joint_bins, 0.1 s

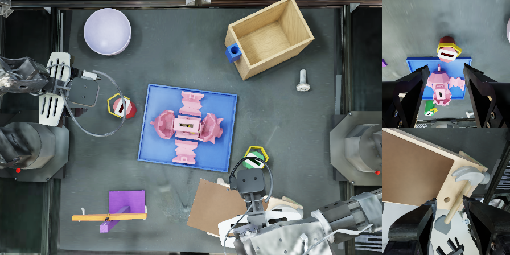R joints 21 9 -8 7 101 102, -159 -146 214, -3 -26 -97, 18 -95 25, 33. L joints 38 -31 40 -12 70 48, 113 264 182, -4 -26 -96, 99 -14 0, 46. Camera 0 -8 853, 7 3 -100, 1 -100 -3

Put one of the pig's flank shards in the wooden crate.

124 133 121 127 130 111 143 128 128 128 128 128 128 192
